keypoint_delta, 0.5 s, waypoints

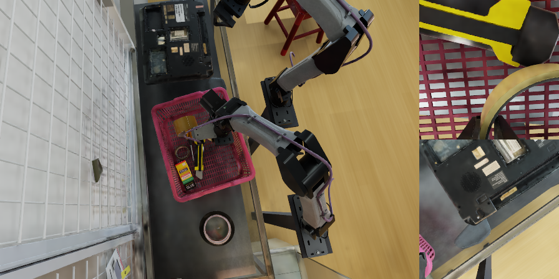R 43 618 570, -43 88 21, 46 1 89, 89. L 24 886 250, -18 98 -7, -23 3 97, 8. Camera 928, 0 96 27, 100 0 0

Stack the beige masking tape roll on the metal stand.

R500500500498500496502500504 L524360325482496502488501521
